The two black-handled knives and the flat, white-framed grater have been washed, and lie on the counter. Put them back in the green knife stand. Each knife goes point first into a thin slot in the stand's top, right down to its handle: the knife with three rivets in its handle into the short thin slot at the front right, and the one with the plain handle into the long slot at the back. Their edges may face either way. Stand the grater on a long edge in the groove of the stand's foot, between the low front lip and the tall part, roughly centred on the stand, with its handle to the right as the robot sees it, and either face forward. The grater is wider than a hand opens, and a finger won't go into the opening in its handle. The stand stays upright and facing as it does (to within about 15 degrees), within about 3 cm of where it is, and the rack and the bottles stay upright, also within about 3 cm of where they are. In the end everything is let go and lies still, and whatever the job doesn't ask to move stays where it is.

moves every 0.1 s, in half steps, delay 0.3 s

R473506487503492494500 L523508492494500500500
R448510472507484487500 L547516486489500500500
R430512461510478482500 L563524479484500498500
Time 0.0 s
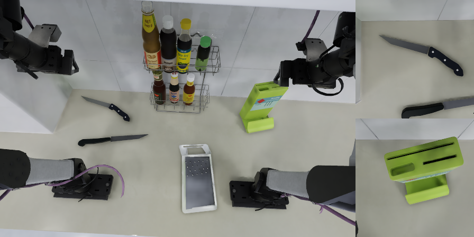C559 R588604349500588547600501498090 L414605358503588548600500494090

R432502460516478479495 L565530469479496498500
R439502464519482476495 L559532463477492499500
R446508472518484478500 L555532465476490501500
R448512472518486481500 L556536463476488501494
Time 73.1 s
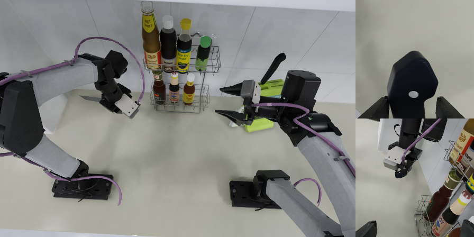C559 R532607332407519530523467592061 L451656355511599508444513418034

L609410452486492442490
L610408459486492439490
L608412466486494439490
L605412472485494437490
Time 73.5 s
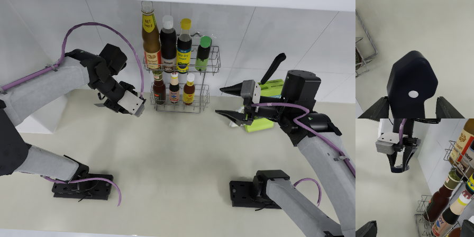C559 R532607332407519530523467592061 L465642346537593505451524416034

L605410483486496436490
L602408492488498435490
L598408496489502433490
L596406497491504432490
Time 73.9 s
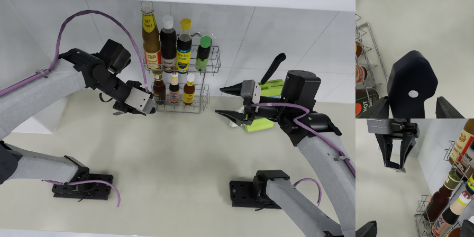C559 R532607332407519530523467592061 L479631339559581500461529413034

L591410494489506433490
L585416491488510435490
L581414490486514436490
L581408490488516435490
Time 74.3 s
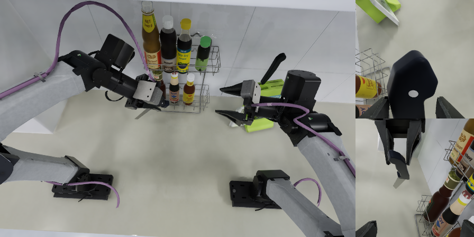C559 R532607332407519530523467592061 L492620338579562497471533410034

L582404485488518435490
L584408481488520435490
L571430488491518450490
L555452494498512466490
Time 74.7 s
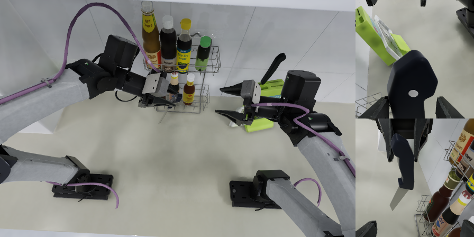C559 R532607332407519530523467592061 L503610335592538490477531408034

L538466502503506477490
L530476502506504483490
L527486505506502486490
L527492505506502489490
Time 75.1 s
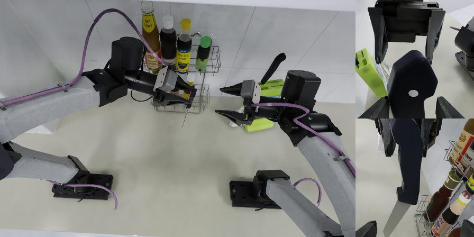C559 R532607332407519530523467592061 L513602332597518482477529407034

L527492508506500489490
L525492509507500490490
L518492513507498490490
L514492515510496490490
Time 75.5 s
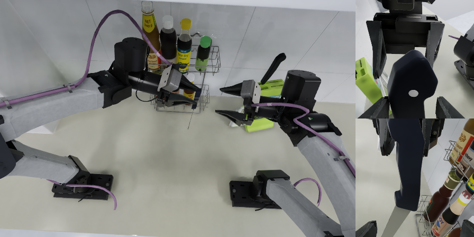C559 R532607332407519530523467592061 L516601331597515479476528407034

L511488514510496490490
L511490514510496490490
L510492513509498492490
L510492513509498492490
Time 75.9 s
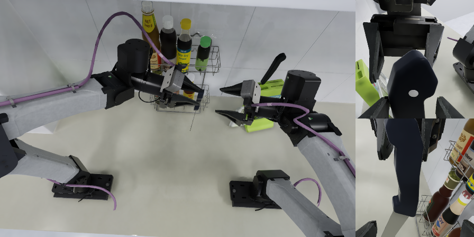C559 R532607332407519530523467592061 L518601330597514479475528407034

L508494512507498493490
L505494509507498493490
L503494506506498495490
L500496503
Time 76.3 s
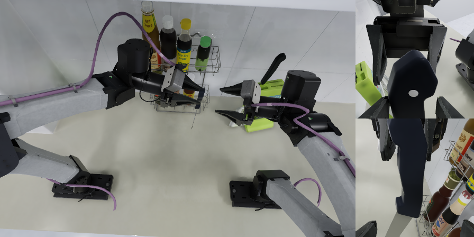C559 R532607332407519530523467592061 L518601331597513479476530408034

hold
L500506500
L499508501
L500508500
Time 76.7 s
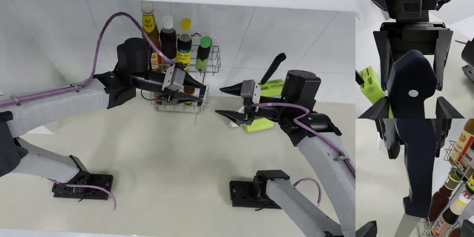C559 R532607332407519530523467592061 L519599332597511480478534408034

L499508499
L500506500
L500504500
hold
hold
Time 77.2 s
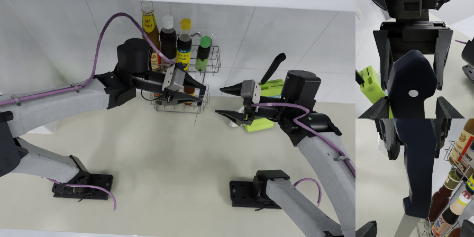C559 R532607332407519530523467592061 L519600332598511481478534408034

R481510509499484499500
R464518517497470497500
R464516515497470497500
R463516505499474499500
R466506491503478500500
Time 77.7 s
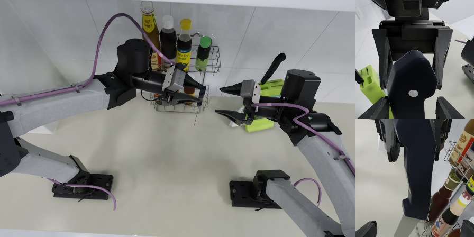C559 R531607333406520528521467592061 L519600332598511481478533408034

R465496489506478503500
R475498496503484503500
R477498497501490504500
R479494495504492504500
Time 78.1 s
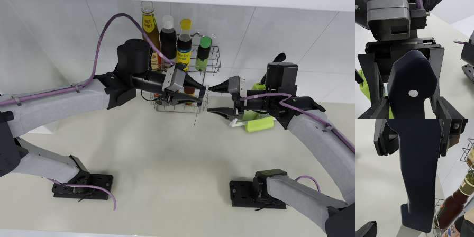C559 R525612336404523516509470595061 L519600332597511481478533408034

R479494495501494504500
R482502498
R482508501
R482512501494502500500
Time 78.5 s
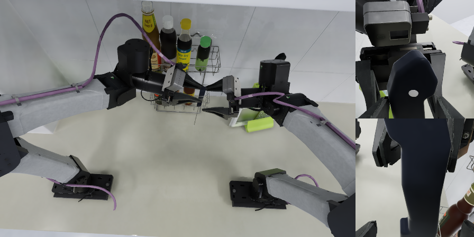C559 R521611336403522512504467594061 L519600332597511481478533408034

R489516500494502500500
R494516500492502500500
R500516500492502500460
R499514499492502500460
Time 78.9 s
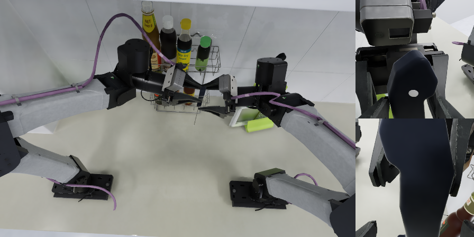C559 R518610336403521510503466594061 L519600332597511481478533408033

R500516497492502500460
R500514500494502500468 L499500496
R500512500494502500468 L499498496
R500510500496502498468 L499496496
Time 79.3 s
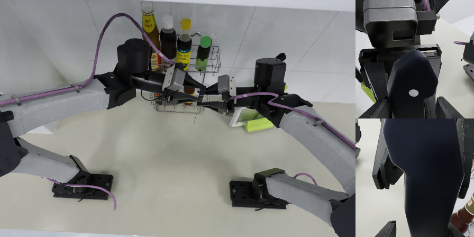C559 R518611336403521510503466594032 L519600333598511481479533408033

R501508501 L499496496
R501508501 L500496497
R501508499 L500496497
R501508499 L500496497
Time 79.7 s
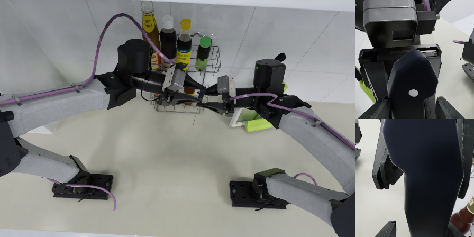C559 R518611336403520510503467594032 L519601333598512481479532408033

R501506499 L500494497
R501506499 L500494497
R501506499 L500494497
R501506499 L500494497
R501506499 L500494497
R501506499 L500494497
R500506500 L500494497
R500504500 L500494497
R500504500 L499494499
R500504500 L499494499
L499494499
L499494499501502499525
L499494499501502499525
L499494499501502499522
R497480500507496504490 L500504506
R496468498513492507490 L500510508497494506500
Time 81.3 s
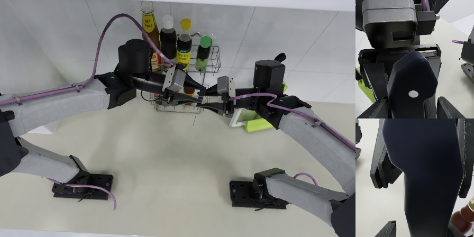C559 R518613336403522511504470595032 L519600332597511480477532408046

R496468498513492507490 L500512508497494506500
R521460496513494507490 L471508513497494506500
R550456494513496507490 L441504520497494506500
R569446501508508506490 L446502515
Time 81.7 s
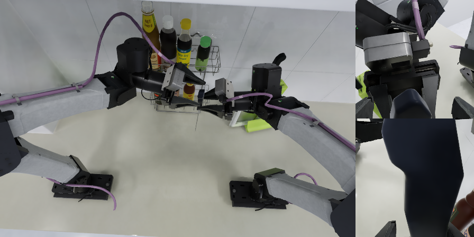C559 R519616336404525512506474596032 L519599331597509478476534409057

R571442499504514504490 L463510505
R554446493500512503490 L487526493494504505500
R551444496498516504490 L496534493493504507500
R554446502496522504490 L496532496493502507500
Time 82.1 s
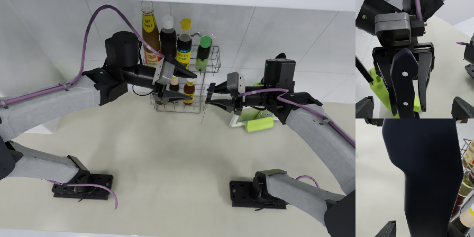C559 R527610339404523518511469594032 L513595335598509482480536409057

R555446503494524503490 L497530497493502507500
R556440504496526504490 L504524507481498507500
R559442507493528504490 L514514517473494503500
R555450506493526504490 L518510525467492503500
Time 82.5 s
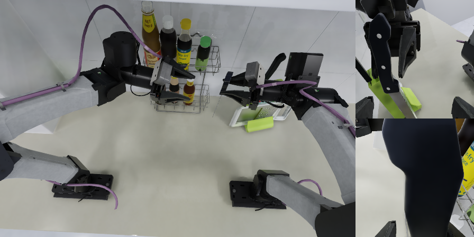C559 R536601342408522531523467592032 L512597334598510481479535409057

R558452503491528505490 L522510532462488503500
R562452505491530505490 L526506536458484502500
R555460503491528505490 L524500535462484500500
R558460503491530505490 L526498536459484500500
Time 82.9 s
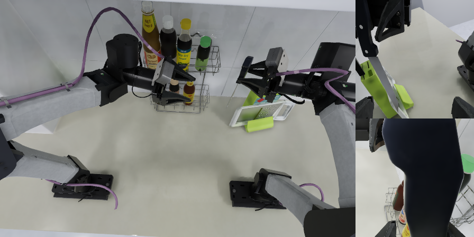C559 R547592345414521546538466586032 L513599335598510481479524405057

R564464503489532505490 L527498538458484502500
R561470503490530504490 L526496533462484500500
R563472506490532504490 L529492536462484498500
R570480510489534505490 L530484540460482496500
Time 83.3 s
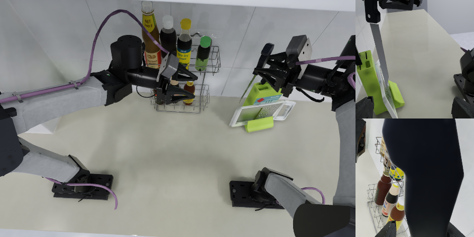C559 R557585347423521560552466579032 L515600339598509484484505401057

R562486510489530505490 L527482538468484495500
R567484516490528504490 L520480530479488495500
R570484519490528504490 L514478520489492494500
R580480523491532503490 L511478514497494494500
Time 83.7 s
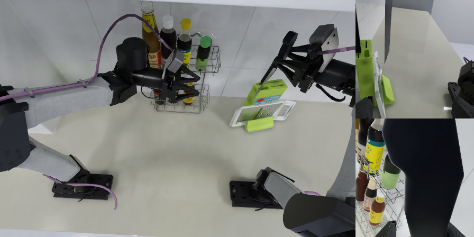C559 R568579348434521572565467569032 L518602342599508488490484402057

R580482526494532503490 L511480514500494494500
R580480529496530504490 L511482514502494496500
R578478530497528503490 L508484512502496496500
R570482542499528501490 L504492507
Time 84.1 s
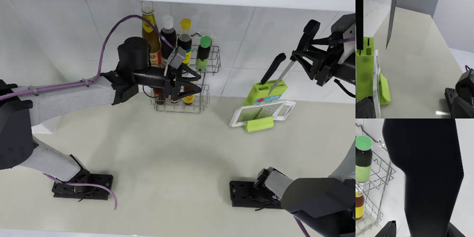C559 R579576352445523581574469559032 L519602344599507490492477403057

R555488547500524500490 L503498503
R544492547500522500490
R534492536501518499490
R526496533501516499490
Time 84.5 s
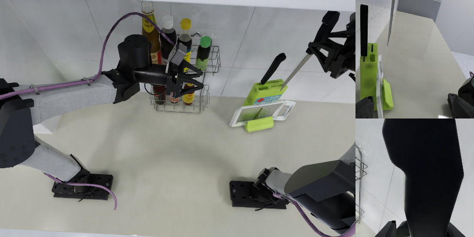C559 R590574357456523587582471550032 L520600345600505492494478403057

R519496532501514499490
R516500532500512500490
R518506530499512501490
R519508529499512501490
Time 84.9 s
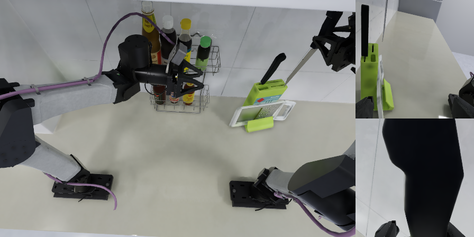C559 R594573362462523589585470544032 L520600345600505493494478403057

R516506526500510500490
R515508524500510500490
R515510524500510500490
R515510519499508501490
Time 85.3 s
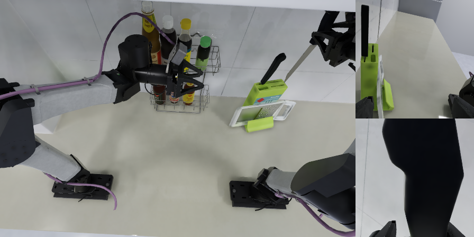C559 R595573366464523590586470542032 L520600345600505493494478403057

R514508515499508501490
R512506510499506501490
R510504507
R508504506
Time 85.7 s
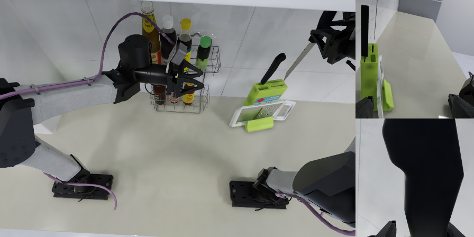C559 R595574368466523591587470540032 L520600345600505493494478403057

R508504506
R507504504
R504504504
R503504503
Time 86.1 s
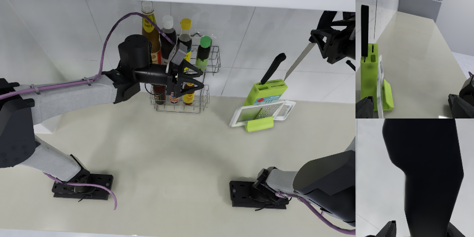C559 R596574368467524591587470539032 L520600345600505493494478403057

hold
hold
hold
hold
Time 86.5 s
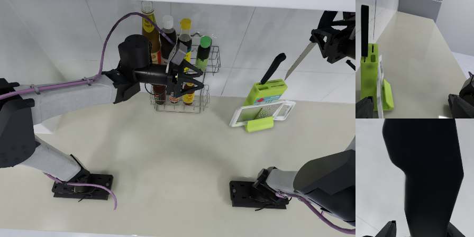C559 R597574369468524592588470538032 L520600345600505493494478403057

R500506500
R500512500
R500514500
R499512499
R497508497
R496506496
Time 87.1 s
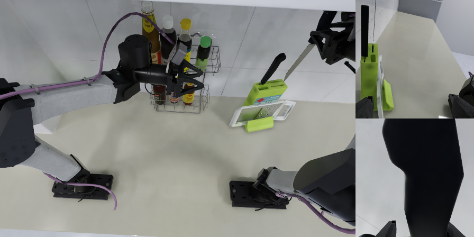C559 R597576369468524592588472538032 L520600345600505493494478403057

R495502494
R493500493506500495490
R493496493506500495490
R495498491506500495490
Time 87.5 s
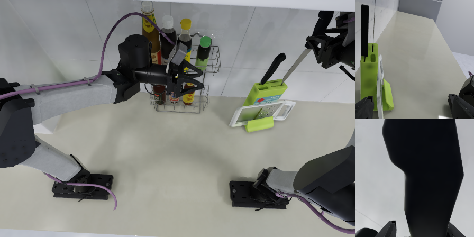C559 R597580370468525591588473539032 L520600345600505493494478403057

R495498491506500495490
R495500491504500496490
R496500493504500496490
R496500493507500496490
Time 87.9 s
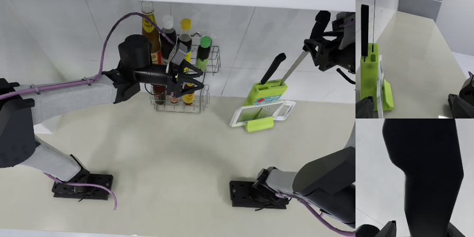C559 R597583370468525591588473539032 L520600345600506493494477403057

R496500493507500496490
R496494493506500495490
R496484493506500495490
R496482493506500495490
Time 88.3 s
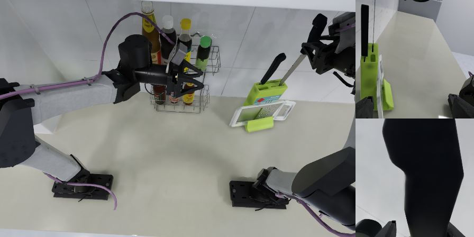C559 R597586370468525591588473538032 L520600345600506493494477403057

R496482493506500495490
R496482493504500496490
R496482493504500496490
R495484494504500496490
R496486496
R499490499
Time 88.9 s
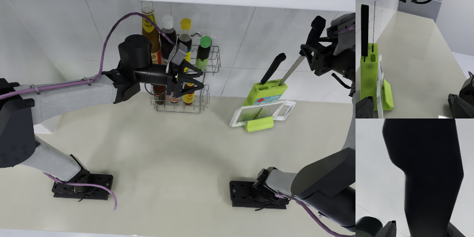C559 R597586370468525591588472538032 L520600345600506493494477403057

R500496500
hold
hold
hold
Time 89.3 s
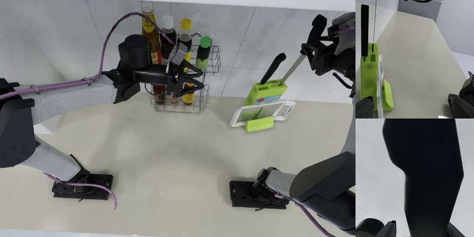C559 R597585369469524592588471538032 L520600345600506493494477403057

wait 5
R500522500
R500542500
R499564501
R497574500
R497570500
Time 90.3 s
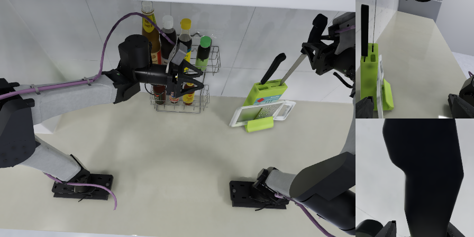C559 R597585369469524592588470537032 L520600345600506493494477403057

R499564499
R499562499
R499562499
R499564499
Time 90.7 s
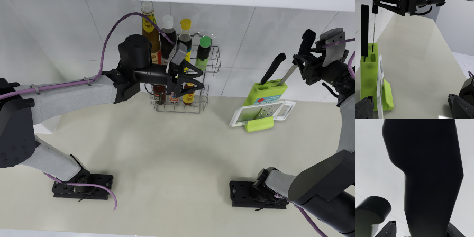C559 R596596369468525591588472538032 L520600345600506493494477403057

R497564500
R497542500
R497538500
R500536500
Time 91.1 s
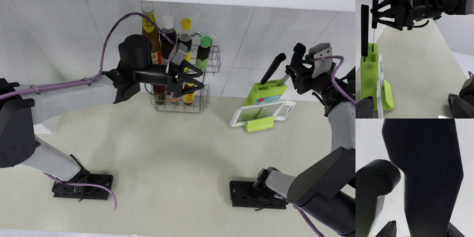C559 R596606369468525591588472538032 L520600345600506493494477403057

R499546499
R499538499
R500534500
R500534500
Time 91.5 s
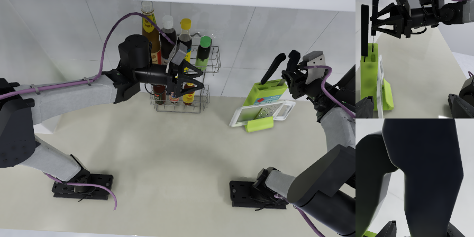C559 R596612369469524592588470538032 L520600345600506493494477403057

R500538500
R500540500
R499538499
R499538499
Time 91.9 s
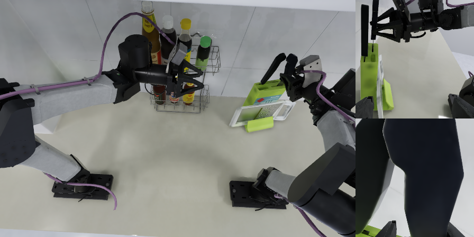C559 R596614368469523592587469537032 L520600345600506493494477403057

R499534499
R499530499
R497524497
R497522497
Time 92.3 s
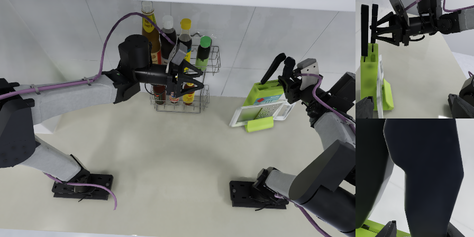C559 R596617369469523592587469537032 L520600345600506493494477403057

R497520497
R497520497
R499518499
R499514499
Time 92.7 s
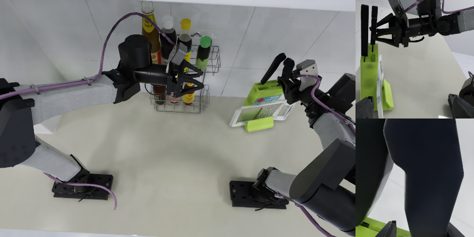C559 R596618369469523592587469537032 L520600345600506493494477403057

R499512499
R499512499
R499512499
R499510499
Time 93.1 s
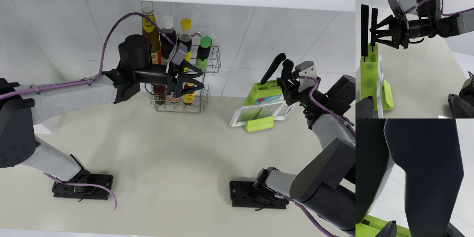C559 R596619369469523592587468537032 L520600345600506493494477403057

R499510499
R497510497496500504490
R497510497
R499510499
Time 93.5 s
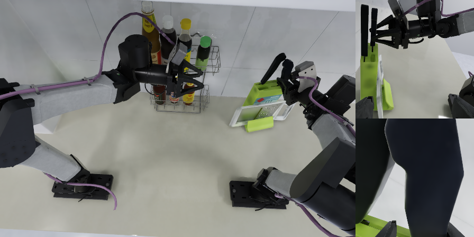C559 R596619369469522592587468537032 L520600345600506493494477403057

R497510497496500504523
R499510499496500504523
R499510499496500504520
R500492500
R501480501506500497500
R501480501507500496500
R509474478507500496500
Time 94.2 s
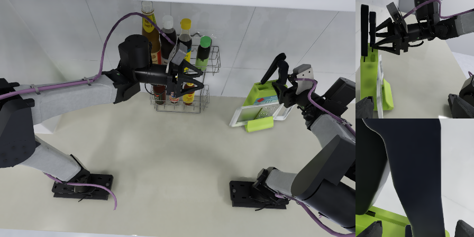C559 R595623368468526591588473538053 L520600345600506493494477403057

R518468452506500495500
R517466431506506495507
R508474427503510497507
R493486438501508499500
